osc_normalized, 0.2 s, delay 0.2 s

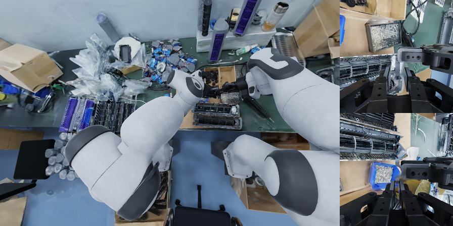R 353 -135 201, 0 71 -70, 0 70 71, 6. L 323 -104 206, -1 -70 -71, 3 -71 70, 22. Camera 47 31 939, 22 18 -96, 4 -98 -17

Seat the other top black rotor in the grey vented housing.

[0.000, 0.000, 0.000, 0.000, 0.000, 0.000, 1.00, 0.004, 0.001, 0.000, 0.000, 0.000, 0.000, 0.53]
